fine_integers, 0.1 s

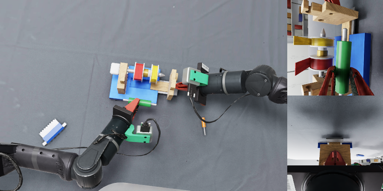R 441 -40 45, 3 81 -59, -100 4 0, 0. L 372 81 78, 78 -37 -50, -52 4 -85, 17. Camera 206 41 921, 22 2 -97, 9 -100 0
44057,-4032,4523,-16171,16798,8233,0,37221,8064,7848,-14610,18852,-12344,1723

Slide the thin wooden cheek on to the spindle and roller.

44059,-4034,4525,-16174,16792,8235,0,37662,7242,7521,-14699,18651,-12534,0
